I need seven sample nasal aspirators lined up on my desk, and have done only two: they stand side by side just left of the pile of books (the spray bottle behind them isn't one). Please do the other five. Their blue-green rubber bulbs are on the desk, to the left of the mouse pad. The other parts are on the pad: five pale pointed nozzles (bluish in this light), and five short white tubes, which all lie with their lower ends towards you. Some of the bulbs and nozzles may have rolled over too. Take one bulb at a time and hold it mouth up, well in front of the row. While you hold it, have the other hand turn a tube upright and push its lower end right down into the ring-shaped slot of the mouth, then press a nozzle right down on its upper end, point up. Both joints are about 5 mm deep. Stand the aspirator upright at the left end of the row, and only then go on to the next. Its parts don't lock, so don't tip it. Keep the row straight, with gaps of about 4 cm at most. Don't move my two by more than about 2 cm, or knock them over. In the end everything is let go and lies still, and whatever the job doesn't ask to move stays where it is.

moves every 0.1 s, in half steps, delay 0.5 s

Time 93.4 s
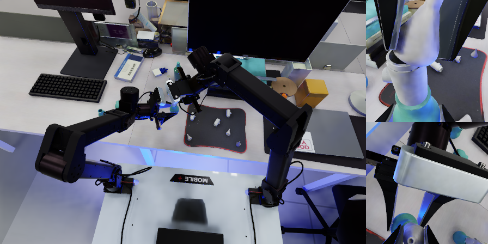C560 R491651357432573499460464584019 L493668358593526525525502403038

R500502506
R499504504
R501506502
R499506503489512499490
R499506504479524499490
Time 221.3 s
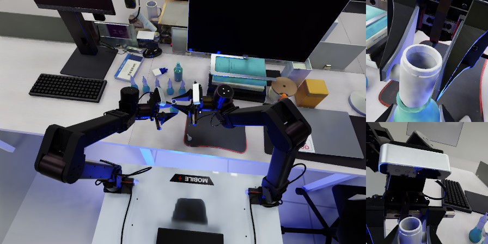C560 R490657357400493500501481598023 L494668358593525525526501403038

R500502500
R500496500
hold
hold
hold
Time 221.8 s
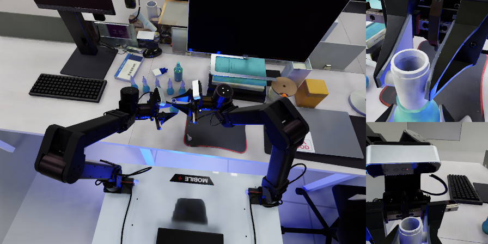C560 R490658358400493499499496600023 L493668358593525526526501403038

hold
hold
hold
hold
R502500499500500500515
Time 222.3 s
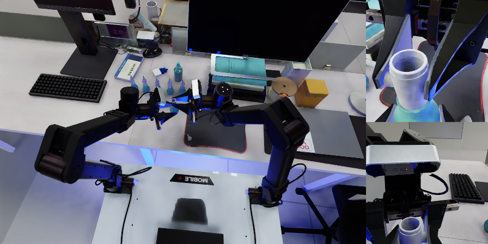C560 R489658358400494498499497600023 L493668358593525526526502403038

R500500500500500500515
R500500500500500500512
hold
hold
hold
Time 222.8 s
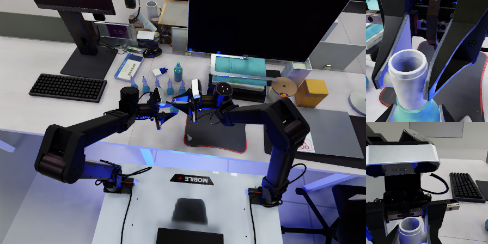C560 R490658358400494498498498600024 L494668358593525525526502403038

hold
R523500501
R547502501
R546502500498504494500
R531502498494506487500
R516506497489508480500 L489500504
R513514500484512476500 L475500506
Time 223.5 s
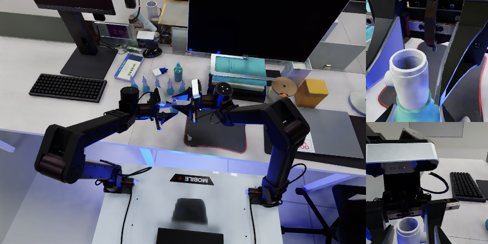C560 R490658358400495498498499600037 L494667358594525525525502403038

R513520500482516472500 L470500504
R511520501482516472500 L473498501
R510522499481516468500 L473498501502506499490
R509524497480516466500 L471498501
R511528494480516465500 L472500499
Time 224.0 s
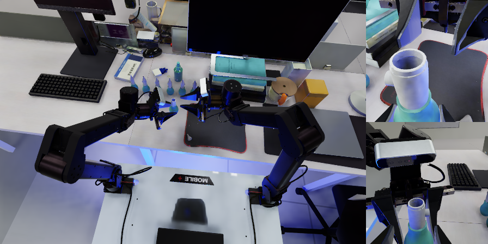C560 R498658358400503502502504600037 L492668359593525526527501404038

R510530492478516465500 L472502499
R510532491478516465500 L473502501
R508530491478516465500 L473502501
R507532489480516465500 L476500497
R506532487478518465500 L482500496
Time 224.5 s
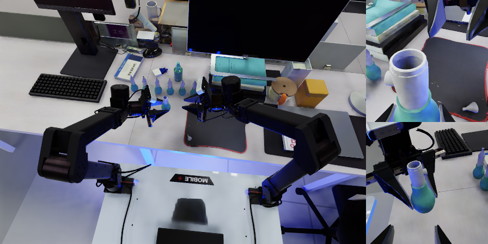C560 R501661357405528513518517597037 L484667361593525527527502404038

R508536487476518466500 L488500496
R507538489476518466500 L492500496
R508540487476518466500 L498498494
R506538485476518466500 L500498494
R508538485476518466500 L500498494
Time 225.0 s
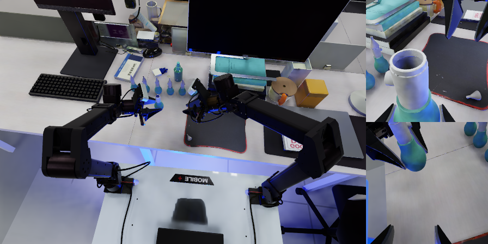C560 R503666354418555518536525590037 L477668363593526527527502404038

R508540485475518464500 L503498495
R507538483475518464500 L503498495
R509538482477518463500 L503498495
R511538482477518463500 L503498495
R511536482475518464500 L503498495
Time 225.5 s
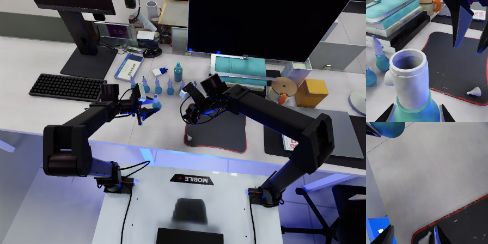C560 R504672351438577516555528579037 L475668363593526526527502404038

R511536482475518464500 L503498495
R513534481475518464500 L503496495
R513534481477518463500 L503498495
R513530481479516467500
R513522483484512476500
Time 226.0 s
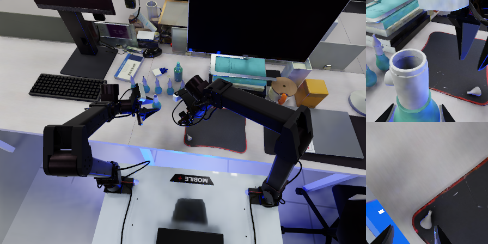C560 R504679348464593508572522566037 L475668363593526526527502404038

R512516485487510479500
R511516488487510479500
R510520486486510477500
R513516487487506481500
R511512488489506480500
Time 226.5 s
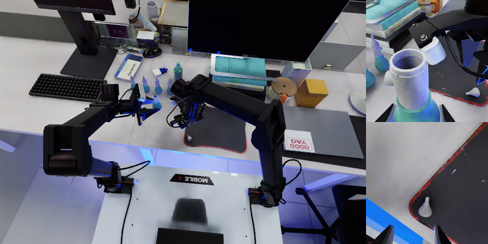C560 R505685345488599495584513553037 L476668363593525525526502403038

R511512488487506481500
R511512488491506484500
R511508490492504488500
R508502493496500493500
R506504494498498494500
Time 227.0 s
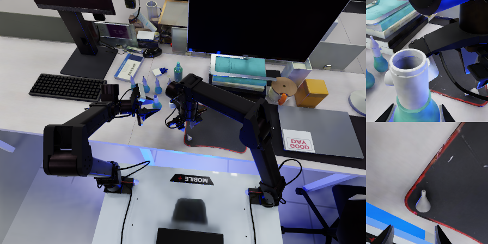C560 R505687343500599487589506545037 L476668362594525525525501403038

R506504494
R506504494
R507504496
R507504496
R507504496
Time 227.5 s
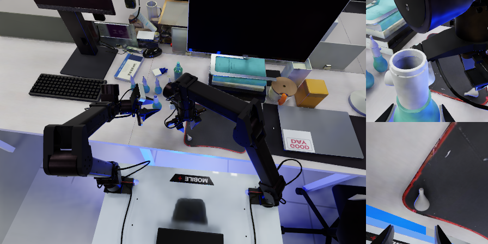C560 R505688343506598483591502542037 L476668362594525525525501403038

R507504496
R507504496
R507504496
R507504496
R504504494
R503504497
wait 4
R504520494
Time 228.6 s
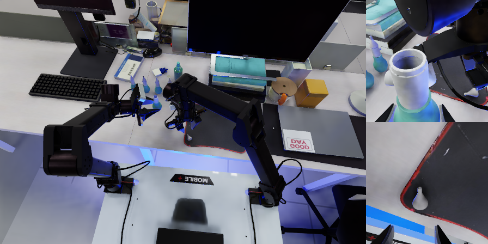C560 R506689342508598482590501543037 L476668362594525525525501403038

R508538491
R503524497
R496514501504500505500
R498516501504500505500
R499522498
R496512501
R495506504
R496506501
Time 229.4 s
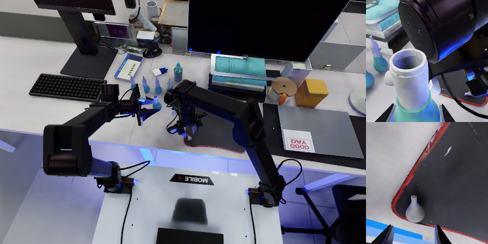C560 R508695341510598480590499543037 L476668362594525525525501403038

R497508499
R496506501
R496504501
R496506499
R496502499
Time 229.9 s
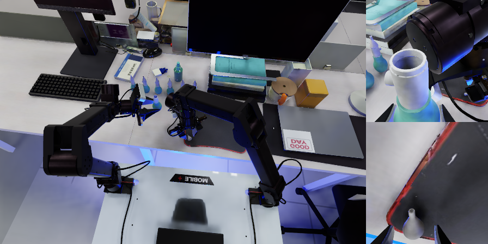C560 R508700340510598481590499543037 L476668362594525525525501403038

R496500501
hold
hold
hold
hold
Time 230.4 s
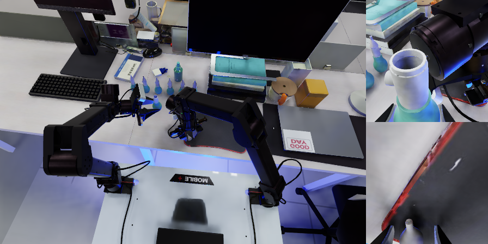C560 R509703339509598481590500543037 L476668362594525525525501403038

R497498499501500502463
R497498499500500500463
R501500502500500500478
R503500503500500500481
R503498503500502500481
R501500504500502500481
R501486504506494513490
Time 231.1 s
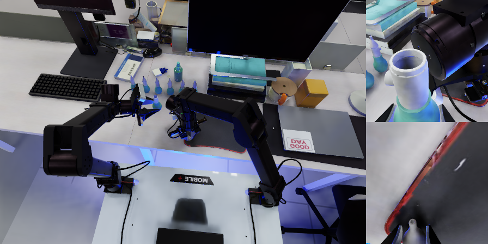C560 R508703339508598481590501543021 L476668362594525525525501403038

R499474504514488525490
R495462510518486534490
R486456515519484538490
R487456517519482538490
R486454515519482538490
R487450517519482538490
R485448520519482538490
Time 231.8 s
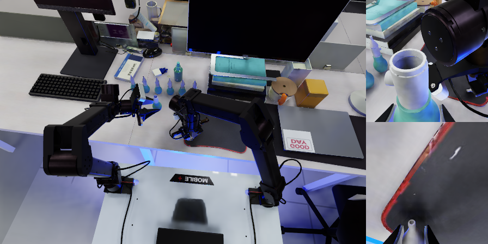C560 R510701339501599486588506547020 L476668362594525525525501403038

R485446520519482538490
R483446520519482540490
R483442520519482540490
R482440523519480540490
R482440523519480540490
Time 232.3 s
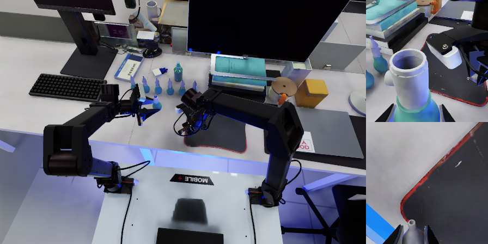C560 R509691341474597499577522560020 L476668362594525525525501403038

R483440520521480539490
R483438520521480539490
R482436521521480539490
R482436521521480539490
R481436519521480539490
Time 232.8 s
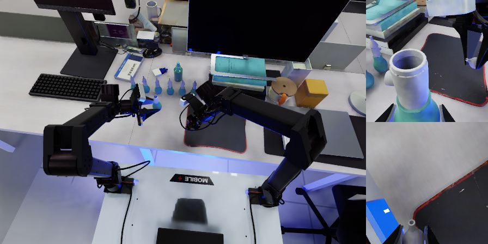C560 R507680346447585506561533572020 L476668362594525525525501403038

R483436518521480539490 L512500498
R482438516521480539490 L523500494499500503490
R482440514522480541490 L528500497
R482440514522480541490 L529502499
R482442514522480541490 L527502499
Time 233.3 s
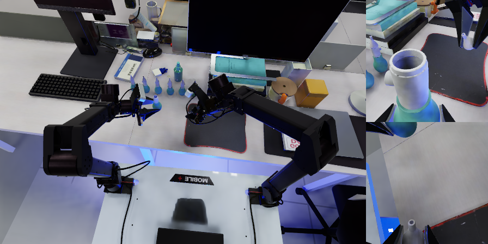C560 R505670351425566509541536584020 L476668362594525525525501403038

R481448513521480539490 L528500501
R482456510521480537490 L528500501
R484456508521480537490 L528500501
R485462507518482536490 L528500501499496503490
R487468504517484532490 L528500501499496503490
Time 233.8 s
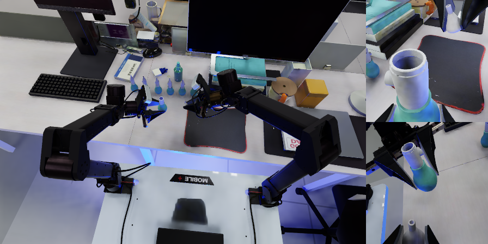C560 R502659355408540506520532593020 L482668360594525523523501403038

R492476503513490519490 L516500503499494503490
R494478500512492517490 L512500504501494502490
R492482501511490522490 L514502504
R494486500509492516490 L510500505
R493486498509492516490 L504500507
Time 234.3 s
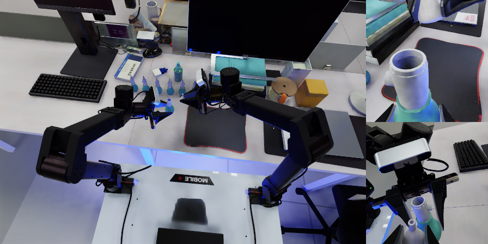C560 R498653358401513497500522598020 L490667358594526522523501403038

R491484497511490520490 L504502507
R489490497511488522490 L504502507
R488490496514488523490 L503502508
R490488495513490521490 L500502506
R492486496512492517490 L500502506
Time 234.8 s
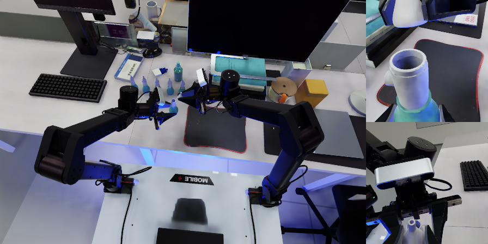C560 R495650358400501492492515599020 L493667357594527523523501403038

R497486497508494512490 L500502506
R497490497507496508490 L498502507
R497492499506498506490 L498502507
R497494499504498505490 L498502507
R500494500 L498502507
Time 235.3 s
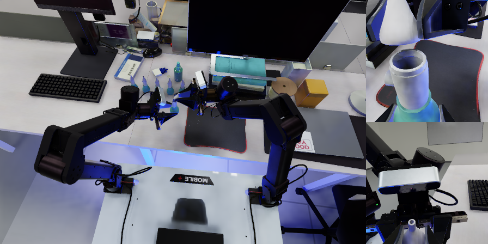C560 R492651358402487484483507598020 L494667357594527523524501403038

R501494502 L498500507
R501494502 L500500506
R501496502
R501496502
R501496502
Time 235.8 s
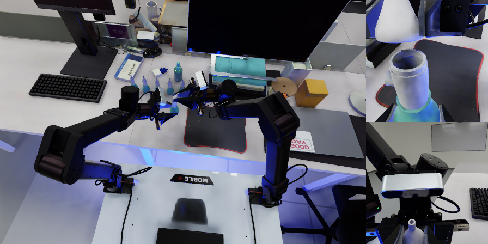C560 R492650358403483481480503598020 L494667357594527523524501403038

R500494500
R501494502
hold
hold
hold
hold
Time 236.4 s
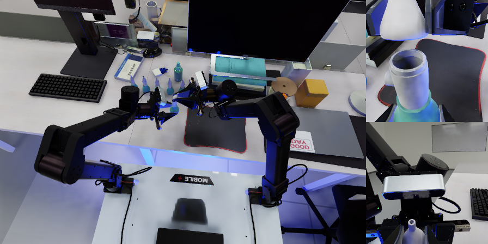C560 R492650358403483481480503598020 L494668358593527524525501403038

hold
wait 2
R500506500
R501512497
R501512497
R501510497
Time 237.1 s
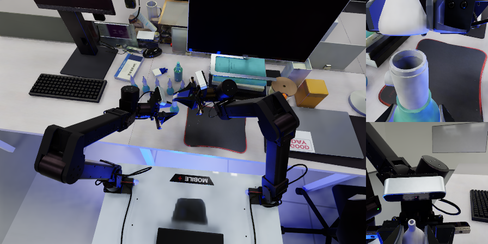C560 R492650358403482481480502598020 L494668358593527524525501403038

R500510500
R500508500
R500504500
hold
hold
hold
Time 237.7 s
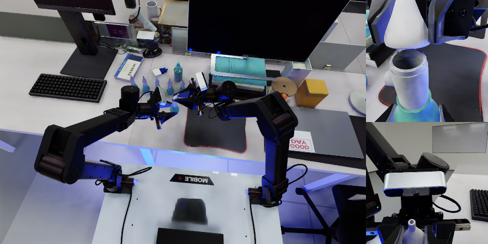C560 R492651358404482481480501598020 L494668358593527524525501403038

hold
R499502498
R495502497
R493500498
R491500497
R493502498
R493502498
R495504497
R495506497
R496508499503500484490
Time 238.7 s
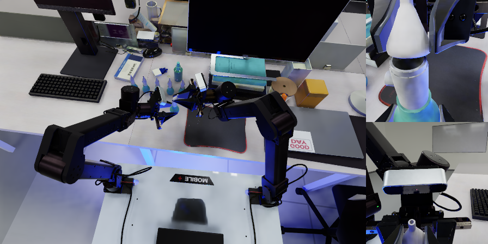C560 R491652358403482481480502598020 L494668358593527525525501403038

R493510498507500470490
R494512496508500461490
R497514497510500461490
R499516496510500461490
R498516494510500461490
R500514494506500475490
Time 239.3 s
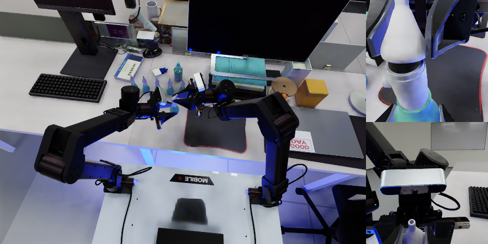C560 R490652358403487481481501598020 L494668358593528525526501403038

R502512493504500488490
R503508497
R506506500
R504502501
R504500499
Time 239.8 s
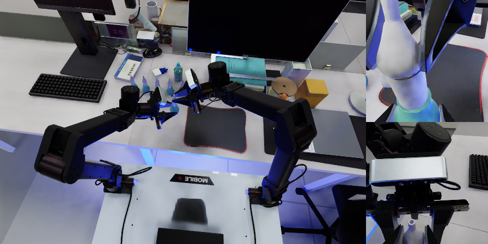C560 R490653358403517482481501598019 L494668358593527525525501403038

hold
hold
hold
hold
hold
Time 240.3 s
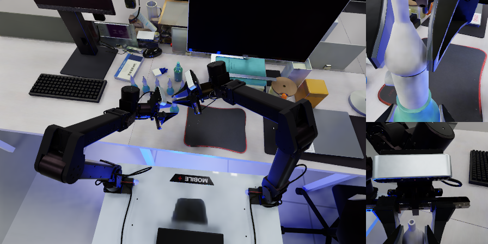C560 R491654358404519482481499598019 L494668358593528524525500403038

hold
hold
R500502500498500501523
R500502500498500501523
R500500500500500500517
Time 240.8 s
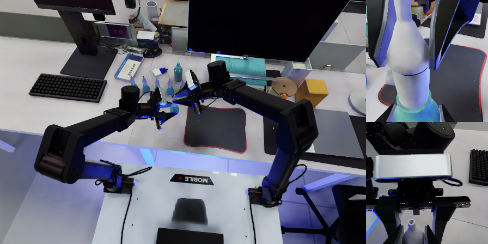C560 R491653357404520482481499598019 L494668358593527524525501403038

R499494498 L497506499
R497494499 L497506499
R497492499 L497506499
R497492499 L497508499
R522486503 L497508499
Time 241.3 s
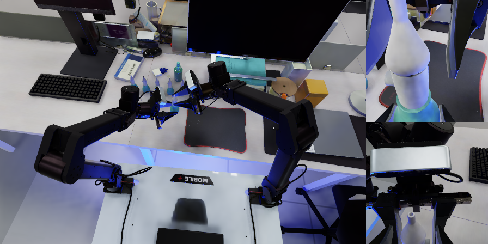C560 R491654358404521482482500598040 L494667358593526524525502403038

R545482508 L499508498
R561470507502496506500 L477502518496486501490
R562460503504494505500 L453496537496474501490
R548462499504492505500 L452496539497472503490
R540464495502492506500 L452496539494472502490
R537464496502494506500 L445496543494470502490
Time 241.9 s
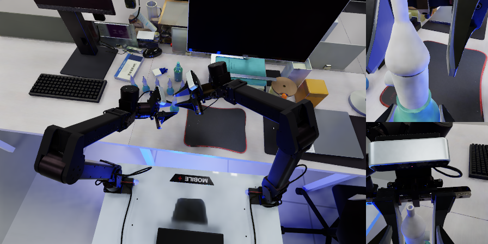C560 R494655358404522483483502599041 L494667358593526525525502403038

R535464497502494506500 L445494545494470502490
R526468496503494508500 L444492546496470501490
R517476494503494508500 L440492549496468501490
R511480496502494506500 L442492549496470501490
R508482497500494506500 L442492549496470501490
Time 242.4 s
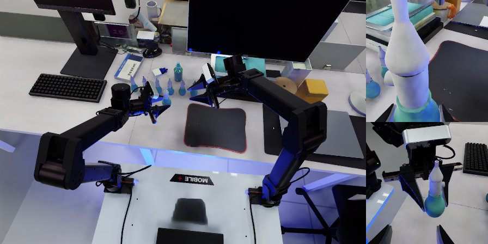C560 R507649361404523484484502599041 L484664366588526541541502409038

R503486495500496506500 L439498550496470499490
R501488496501496508500 L439502550496470499490
R499488498501496508500 L439502550498470501490
R499488496501496508500 L437502552498468501490
R497488497501496508500 L439504550498468501490
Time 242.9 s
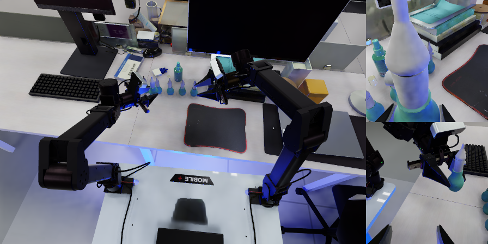C560 R513645362404523483483500599041 L470660378576526560561502421038

R497488497501496508500 L439510550498468501490
R497488497501496508500 L437516550498468501490
R497488497500496506500 L439518550500468500490
R497488497500496506500 L440522549500468500490
R497488497500496506500 L439526550500466500490
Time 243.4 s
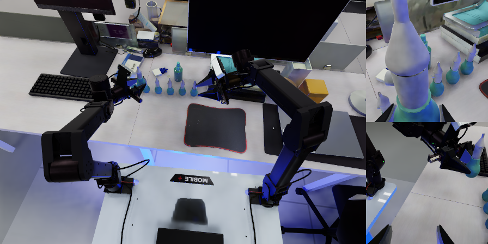C560 R513645362404523483483501599041 L456660389561527575577501437038

R497490497503496508500 L441526545500468500490
R497490497503498508500 L444532542502468499490
R497490499501498508500 L446540541502466499490
R497486497500496506500 L449540536500468500490
R497484497502496506500 L453548530499468498490
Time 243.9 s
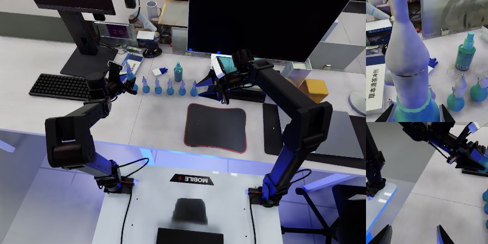C560 R513645362404523483483501598041 L443665400542528587590501456038

R497484497503496508500 L456556531502468499490
R497488497500496506500 L462550525502472499490
R497488497500496506500 L468554519500482500490
R497490497500496506500 L473554515502492499490
R497490499503498508500 L480542511
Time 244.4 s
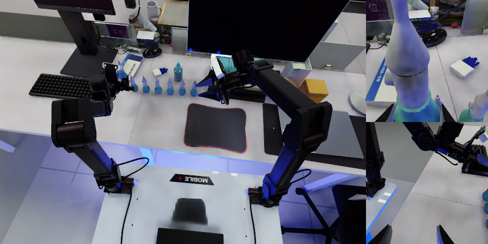C560 R513645362404523483483501598041 L431674410521528594598501478038

R497488499503498508500 L487530506
R497488499501496508500 L492530507
R497486497500496506500 L492536503
R497484497500496506500 L494522502
R497488497500496506500 L494516502
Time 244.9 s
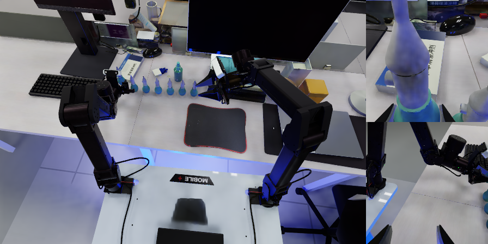C560 R514645362404523483482501598041 L424688414509528596600501491038

R497490497501496508500 L494518500
R497490497503498508500 L495522497
R497488497503498508500 L495518497
R497486497500496506500 L495518497
R497486497500496506500 L495520497
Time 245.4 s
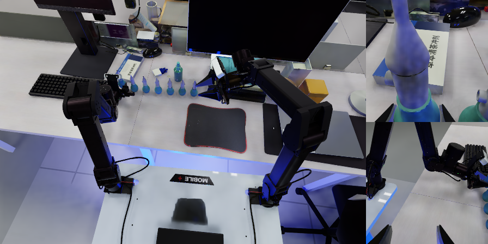C560 R514645362404523483483501598041 L424694416509527596600501490038

R497486497502496506500 L495518497
R497488497502496506500 L496512499
R497490499500498506500 L496508499
R496492499500498506500 L495506497
R496490499500498506500 L495506497
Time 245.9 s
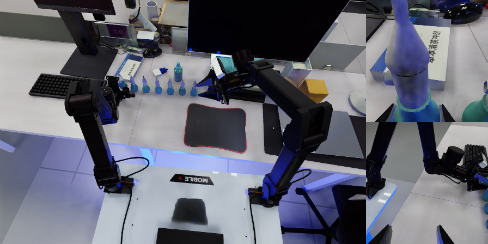C560 R514645362404523483483501598041 L423697416509526596600501490038

R497488497502496506500 L497506497
R497488497502496506500 L497506497
R497490497502496506500 L495506497
R497490497500498506500 L495508497
R497490499500498506500 L495508497
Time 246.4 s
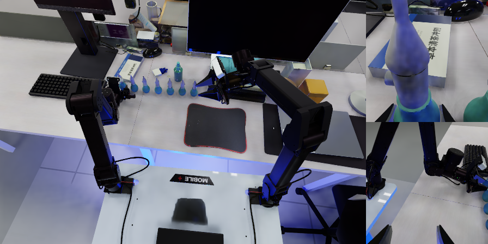C560 R513645362404523483483501598041 L423698416509526596600501490038

R496490499500498506500 L495506497
R497488497502496506500 L495506497
R497488497502496506500 L495506497
R497488497502496506500 L495504497
R497490499500498506500 L495506497
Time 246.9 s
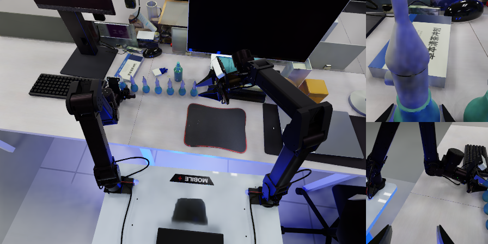C560 R514645362404523483483501598041 L423699416509526596600501490038

R497490499500498506500 L495506497
R496490499500498506500 L497506497
R497490497502496506500 L497506497
R497490497502496506500 L495506497
R497488497502496506500 L495506497
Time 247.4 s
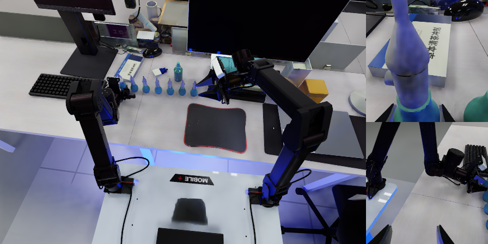C560 R514645362404523483482501598041 L423699416509526596600501490038

R497490499500498506500 L495506497
R496490499500498506500 L495506497498496501518
R496490499500498506500 L495506497498496501518
R497488497502496506500 L495506497498496501515
R497490497502496506500 L495506497
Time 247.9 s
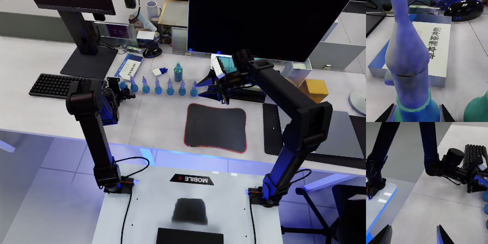C560 R514645362404523483482501598041 L423699416509526596600501490038

R497490497500496506500 L495506497
R497490497500498506500 L495506497
R497490497500498506500 L495506497
R497488497502498506500 L494496477
R497486497503496508500 L494486458
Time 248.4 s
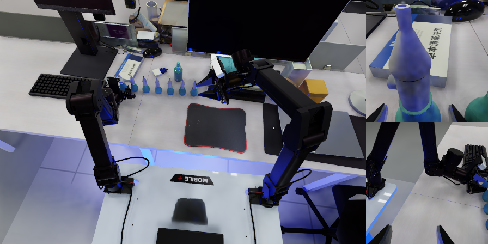C560 R514645362404523483483501598041 L423699416509526596600501491054

R497488497502496506500 L493462441
R497488497502496506500 L496448430
R497488497502498506500 L496464438
R497490499500498506500 L500488456
R497488499500498506500 L500500468
